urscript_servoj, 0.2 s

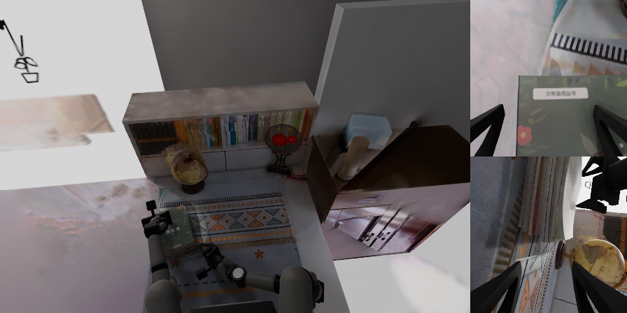R joints -15 27 -71 -98 -65 24 1, 402 126 69, 68 66 -31, 22 22 95, 51. L joints -8 8 16 -93 10 58 0, 580 359 75, 66 16 -73, 26 -97 2, 89. Camera -113 -13 1204, 70 -4 -71, -8 -100 -3
servoj([-0.2697, 0.4664, -1.2449, -1.7190, -1.1428, 0.4155, 0.0126]) # right
rq_move(111) # right
servoj([-0.1361, 0.1419, 0.2821, -1.6273, 0.1703, 1.0049, -0.0003]) # left
rq_move(2) # left

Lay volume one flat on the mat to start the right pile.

servoj([-0.2727, 0.4747, -1.2437, -1.7411, -1.1444, 0.4204, 0.0030]) # right
rq_move(113) # right
servoj([-0.0912, 0.1194, 0.2676, -1.7092, 0.1745, 1.0654, 0.0224]) # left
